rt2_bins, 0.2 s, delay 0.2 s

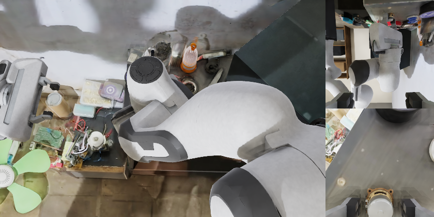R 525 40 20, 0 0 -100, 57 -82 0, 46. L 484 263 178, 0 -99 12, 100 0 0, 59. Camera 189 -31 959, 36 4 -93, 11 -99 0

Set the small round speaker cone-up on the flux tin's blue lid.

0 128 128 128 128 128 128 102 128 128 128 128 128 128 54
